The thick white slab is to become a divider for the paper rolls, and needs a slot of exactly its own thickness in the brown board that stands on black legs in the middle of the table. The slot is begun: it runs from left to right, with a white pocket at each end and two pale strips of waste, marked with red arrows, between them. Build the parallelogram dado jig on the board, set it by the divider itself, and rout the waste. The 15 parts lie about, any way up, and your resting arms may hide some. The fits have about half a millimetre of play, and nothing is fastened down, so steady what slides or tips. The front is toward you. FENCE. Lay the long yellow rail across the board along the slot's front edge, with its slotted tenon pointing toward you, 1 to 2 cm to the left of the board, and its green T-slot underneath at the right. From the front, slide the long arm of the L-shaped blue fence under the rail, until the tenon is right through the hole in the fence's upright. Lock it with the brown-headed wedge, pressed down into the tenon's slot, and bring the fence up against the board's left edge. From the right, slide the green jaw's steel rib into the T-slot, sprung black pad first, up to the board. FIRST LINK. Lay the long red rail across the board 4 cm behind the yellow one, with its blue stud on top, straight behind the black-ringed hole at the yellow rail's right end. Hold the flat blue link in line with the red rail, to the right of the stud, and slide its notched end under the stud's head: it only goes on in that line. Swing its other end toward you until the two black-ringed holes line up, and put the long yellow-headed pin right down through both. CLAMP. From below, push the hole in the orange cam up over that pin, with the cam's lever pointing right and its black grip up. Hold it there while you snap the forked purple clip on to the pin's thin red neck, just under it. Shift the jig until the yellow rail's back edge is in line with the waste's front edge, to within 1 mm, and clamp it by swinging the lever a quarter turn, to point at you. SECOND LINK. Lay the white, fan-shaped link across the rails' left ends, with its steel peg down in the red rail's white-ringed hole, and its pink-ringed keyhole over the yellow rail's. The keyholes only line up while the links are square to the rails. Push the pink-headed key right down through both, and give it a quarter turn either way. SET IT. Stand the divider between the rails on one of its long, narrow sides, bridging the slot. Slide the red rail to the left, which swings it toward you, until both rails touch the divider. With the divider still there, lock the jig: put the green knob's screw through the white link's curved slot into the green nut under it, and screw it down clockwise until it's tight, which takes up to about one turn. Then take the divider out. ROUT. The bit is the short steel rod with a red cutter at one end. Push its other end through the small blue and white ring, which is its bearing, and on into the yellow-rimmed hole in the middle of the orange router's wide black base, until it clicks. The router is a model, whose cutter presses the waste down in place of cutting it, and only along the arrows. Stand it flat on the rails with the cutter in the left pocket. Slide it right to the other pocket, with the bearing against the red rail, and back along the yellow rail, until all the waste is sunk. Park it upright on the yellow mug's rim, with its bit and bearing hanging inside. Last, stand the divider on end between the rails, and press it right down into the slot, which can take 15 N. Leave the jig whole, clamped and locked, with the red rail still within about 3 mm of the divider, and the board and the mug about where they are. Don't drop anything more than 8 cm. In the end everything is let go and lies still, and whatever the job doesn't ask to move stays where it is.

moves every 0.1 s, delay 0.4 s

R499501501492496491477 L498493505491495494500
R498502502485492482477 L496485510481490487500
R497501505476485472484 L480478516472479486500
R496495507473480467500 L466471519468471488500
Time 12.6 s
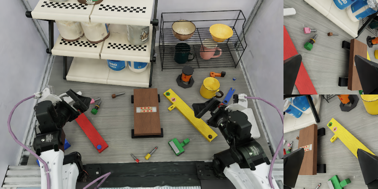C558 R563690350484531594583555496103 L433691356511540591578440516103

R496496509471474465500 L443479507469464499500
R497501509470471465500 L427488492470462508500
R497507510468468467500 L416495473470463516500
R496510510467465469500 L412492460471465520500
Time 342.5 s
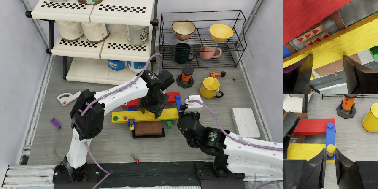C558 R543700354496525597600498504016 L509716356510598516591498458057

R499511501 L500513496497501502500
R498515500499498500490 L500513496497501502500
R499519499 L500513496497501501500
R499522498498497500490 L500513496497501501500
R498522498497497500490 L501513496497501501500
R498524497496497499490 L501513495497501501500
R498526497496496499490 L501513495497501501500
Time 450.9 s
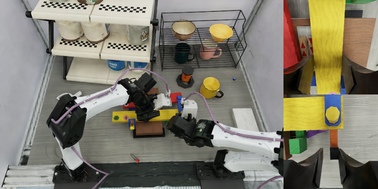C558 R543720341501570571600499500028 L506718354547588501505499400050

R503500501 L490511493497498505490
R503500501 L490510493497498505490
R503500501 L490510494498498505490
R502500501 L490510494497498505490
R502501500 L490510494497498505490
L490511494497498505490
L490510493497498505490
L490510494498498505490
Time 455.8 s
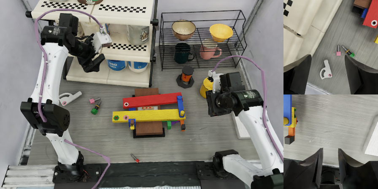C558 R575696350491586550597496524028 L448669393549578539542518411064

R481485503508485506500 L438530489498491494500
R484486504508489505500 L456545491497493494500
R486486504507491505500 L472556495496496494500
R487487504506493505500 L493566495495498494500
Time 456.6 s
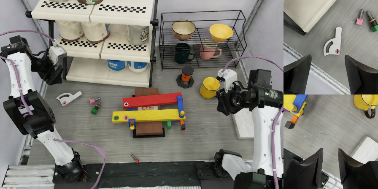C558 R577687350467577555583496555028 L404693391543579543562508422064

L515535511502499499500
L512514511503498499500
R502501501 L508499509503497499500
R502501501 L504490504502496498500
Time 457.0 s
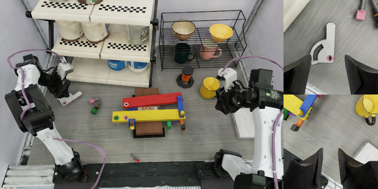C558 R575684351462573556581497559028 L405718388547581536562499421064

L505488500500496498500
L506489497499496497500
L507490495498497497500
L506490495498497497500
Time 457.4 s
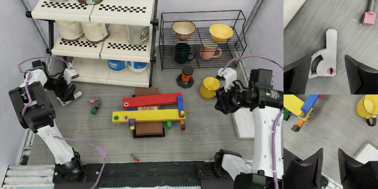C558 R575684351461573556581498559028 L408727391547580538560502420064

L506490495
L505490496
L505490497
L503493498
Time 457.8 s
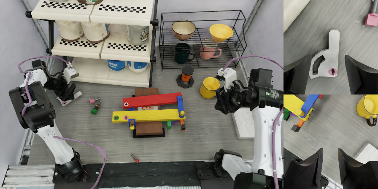C558 R575685351461573556581498559028 L407727392546580539562502422064

L502497499
hold
hold
hold
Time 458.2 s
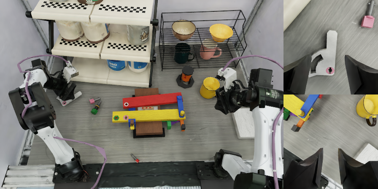C558 R575684351461573556581498559028 L408725391546580539564501423064

hold
hold
hold
hold
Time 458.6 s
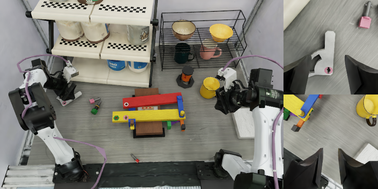C558 R575684351461573556581498559028 L409725391547579538563500423064

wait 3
L503508502501502501489
L506514503501503501489
L507516504500503501492
L508519504
L507520504
L506522503499501500500
L505522502
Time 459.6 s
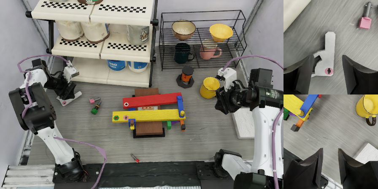C558 R575684351462574556581497559028 L410725391547579539563501422054

L505521503
L505520504
L506520503
L505519502
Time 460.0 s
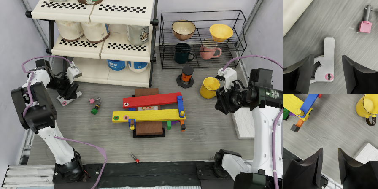C558 R575684351462574556581497559028 L412727392548579538561502420054

L503517500
L501515499497499500500
L500514499497499500500
L500514498497499500500
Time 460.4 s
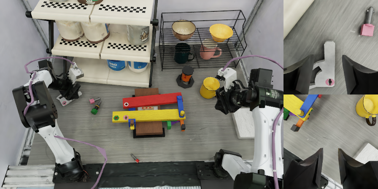C558 R575684351462574556581497559028 L413729394548579539560503420054

L500514498497499500500
L501511498
L500507498
L499503500
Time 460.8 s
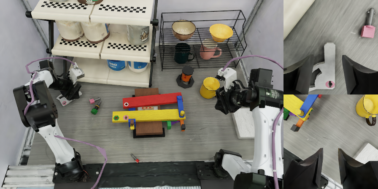C558 R575684351462574556581497559028 L414730394548579539560503420054

L498501500
L498501500
L498501499
L498501499
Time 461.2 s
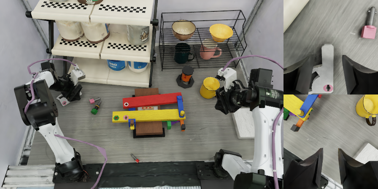C558 R575684351462574556581497559028 L414733394549579537560501420054

hold
hold
L500500499500500500460
L500500499500500500460
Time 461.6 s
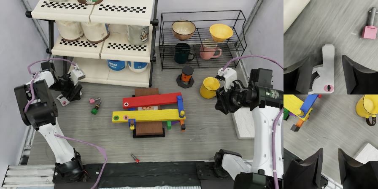C558 R575684351462574556581497559028 L414733394549579537560501420054

L500500499500500500460
L500500500500500500479
L500500500500500500480
L500500500500500500479
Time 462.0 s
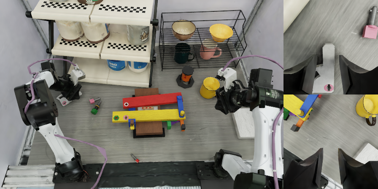C558 R575684351462574556581497559028 L414733394548579537560501420032

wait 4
L499479501503500500490
L499459503505500501490
L508428502509501505490
L518398504514502508490
L531388504517502511490
L542396500517502511490
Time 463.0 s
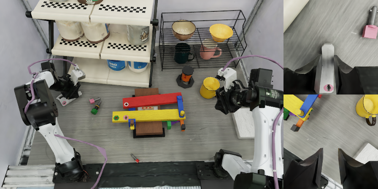C558 R575684351462574556581497559028 L414733393548579537560501420021

L546419490511500509490
L544436484507498508490
L544447480503493506490
L546451478502489504490
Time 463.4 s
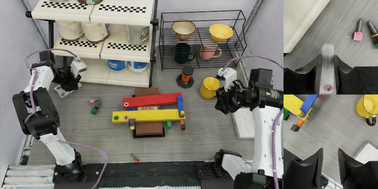C558 R575684351462574556581497559028 L420711395544578544557514419021

L552462472498479500490
L555472469494471497490
L556488466489460494490
L554500464486451491490
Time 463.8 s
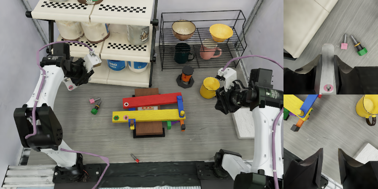C558 R575684351462574556581497559028 L437696390539580546553522418021

L552509465488444490490
L550516465490439489490
L543528471493442490490
L535536478497447491490
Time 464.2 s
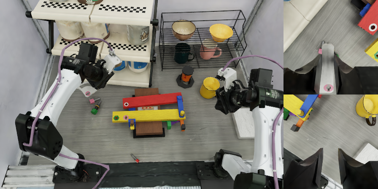C558 R575684351462574556581497559028 L459692380531584545567514427021

L518537493501460494490
L508533505505473495490
L502515515508483495490
L502502517508489496490
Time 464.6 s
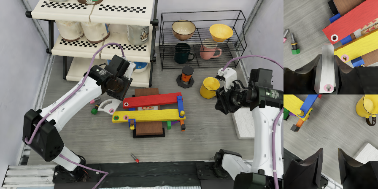C558 R575684351462574556581497559028 L477699366517589543592501462021

L504492518508493496490
L503490516507495497490
L502491514507497498490
L501491513506497499490
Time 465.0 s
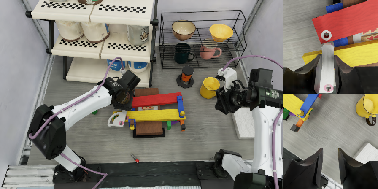C558 R575684351462574556581497559028 L480711362507590543599500485022

L501492511505498499490
L501493509504498499490
L501494507503499499490
L501495505
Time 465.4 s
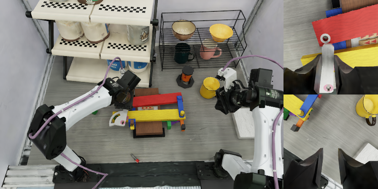C558 R575684351462574556581497559028 L481711363507589545599498488022

L501495503
L501496501
L501498500
hold
